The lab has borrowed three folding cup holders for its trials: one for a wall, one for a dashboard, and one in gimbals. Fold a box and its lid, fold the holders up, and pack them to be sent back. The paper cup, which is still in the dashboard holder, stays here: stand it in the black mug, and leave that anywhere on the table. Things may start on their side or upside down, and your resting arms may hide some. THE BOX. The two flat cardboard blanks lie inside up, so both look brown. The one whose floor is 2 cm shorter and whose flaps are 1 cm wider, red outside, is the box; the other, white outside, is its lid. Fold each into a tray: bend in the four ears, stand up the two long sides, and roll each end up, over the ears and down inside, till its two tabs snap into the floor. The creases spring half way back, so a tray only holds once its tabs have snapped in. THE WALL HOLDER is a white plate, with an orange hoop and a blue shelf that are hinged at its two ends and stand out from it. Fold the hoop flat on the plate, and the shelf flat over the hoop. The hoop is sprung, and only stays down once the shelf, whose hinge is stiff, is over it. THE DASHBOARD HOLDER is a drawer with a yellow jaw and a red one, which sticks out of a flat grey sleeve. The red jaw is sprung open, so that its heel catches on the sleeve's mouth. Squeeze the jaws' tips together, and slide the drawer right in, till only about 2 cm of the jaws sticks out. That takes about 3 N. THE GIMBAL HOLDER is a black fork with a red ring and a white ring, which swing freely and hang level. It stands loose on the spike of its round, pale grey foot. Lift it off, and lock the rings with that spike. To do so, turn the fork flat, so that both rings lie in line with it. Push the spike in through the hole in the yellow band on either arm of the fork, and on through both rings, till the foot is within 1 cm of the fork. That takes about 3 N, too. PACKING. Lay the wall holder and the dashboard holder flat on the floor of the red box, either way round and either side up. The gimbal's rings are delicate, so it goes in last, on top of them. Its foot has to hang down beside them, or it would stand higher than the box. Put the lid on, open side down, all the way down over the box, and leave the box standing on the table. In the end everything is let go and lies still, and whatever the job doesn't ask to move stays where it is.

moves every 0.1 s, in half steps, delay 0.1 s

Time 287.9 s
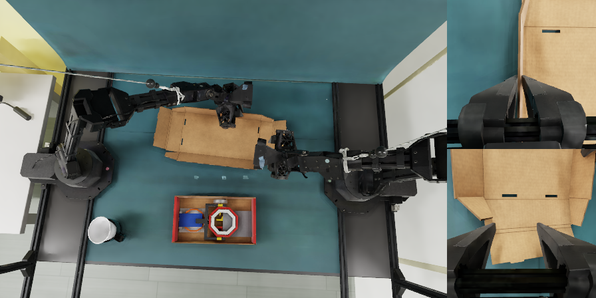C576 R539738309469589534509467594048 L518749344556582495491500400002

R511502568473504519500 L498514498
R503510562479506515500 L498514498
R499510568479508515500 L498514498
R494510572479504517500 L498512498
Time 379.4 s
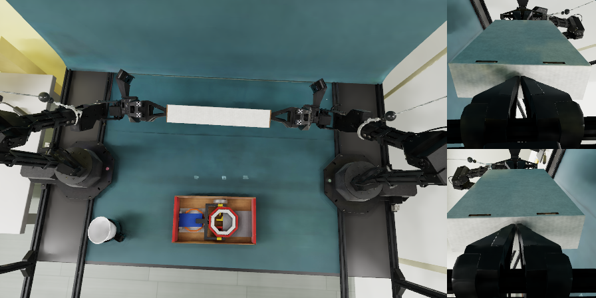C576 R533707327400502509506592540000 L461707331600502498501408460000

R485490483616490496500 L513486479616508492500
R485488483616490496500 L513486479616510490500
R485488483614490496500 L513488479614510492500
R485488481614490496500 L513488479616510492500
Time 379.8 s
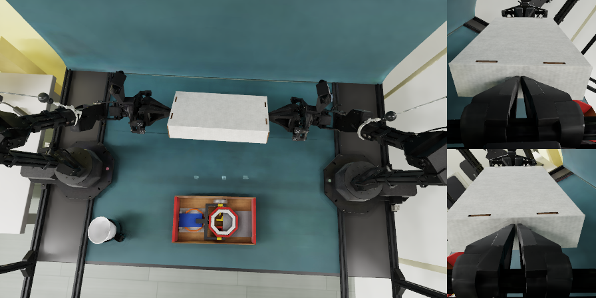C576 R533706327400502509509540591000 L462707331600501499499460408000

R481498479569488483500 L517488477573512508500
R479508475526488469500 L521488475529510527500
R477504479506490462500 L525486479512508537500
R473494483504490460500 L527484481508510540500
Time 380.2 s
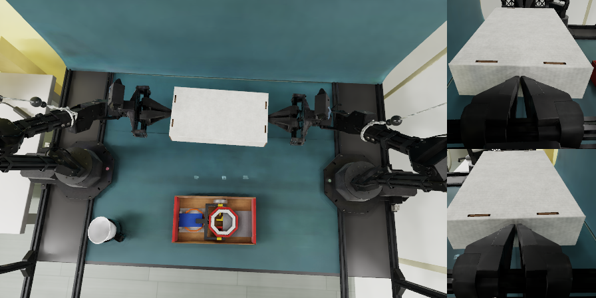C576 R533710326402515509510503600000 L462708331599513499499497400000

R471486485504490460500 L527486479508512540500
R469480482504488462500 L527486475508512540500
R471478481506486462500 L529486473510514540500
R471478481506486464500 L529486473508514538500
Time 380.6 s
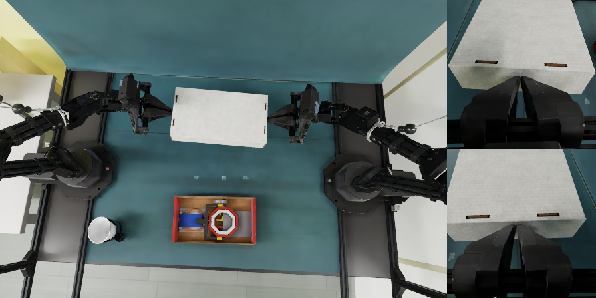C576 R533713326411544508511503599000 L462710331591542500501497400000

R468478452506486468500 L527484445508514534500
R464478424505486472500 L526484415507514530500
R464476414505486478500 L525484405509514524500
R464476414507486478500 L527480405509512522500
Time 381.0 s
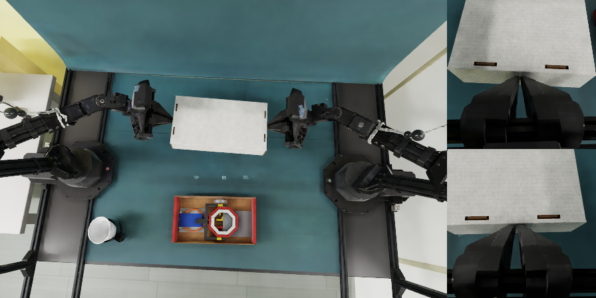C576 R533716319424565505509503600000 L461713324577564498500497400000

R462474414507490478500 L527478407509510522500
R462472420507490482500 L528474415509510518500
R462472420507490484500 L528474417509508516500
R462470420507492484500 L528474417507506516500
